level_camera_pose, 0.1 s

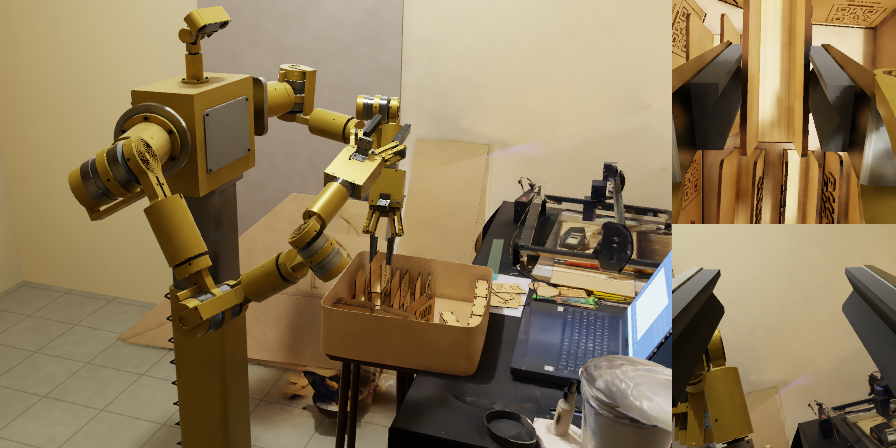R 119 355 1584, 47 -35 81, 88 21 -43, 54. L 112 730 1748, -9 93 -35, -97 0 25, 28. Camera 903, 0 34 94, 100 0 0
R530589646547465581588521457054 L528682687491593465403500525028

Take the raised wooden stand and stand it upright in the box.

R530589646547465581588521457056 L529686689489591461403499525024
